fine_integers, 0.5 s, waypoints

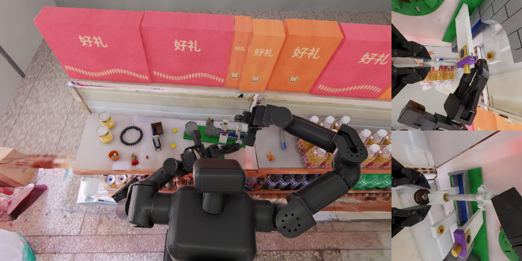R 523 -149 104, 52 17 -84, 8 96 25, 36. L 363 -126 101, 41 -88 -23, -2 -26 97, 16. Camera -167 46 1088, 53 3 -85, 8 -100 1
52326,-14856,10422,1981,25877,2996,3642,36297,-12624,10134,18003,2855,4018,1574

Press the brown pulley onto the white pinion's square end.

52330,-14867,10418,1984,25869,2998,2552,36977,-12694,10159,17986,2871,4018,0
